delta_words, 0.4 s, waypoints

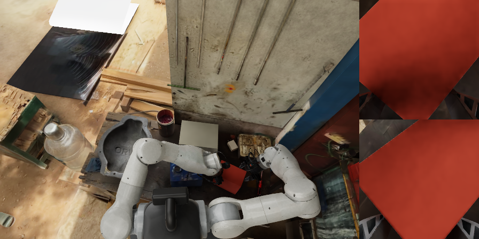R 342 1219 366, -50 85 -17, -31 1 95, 48. L 203 1211 368, 32 94 7, 22 0 -98, 55. Camera 1329, -1 86 52, 100 1 0

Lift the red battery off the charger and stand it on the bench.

R left 2 down 4 away 2 tipaway 0 close 8 L right 1 down 3 tipaway 0 close 8
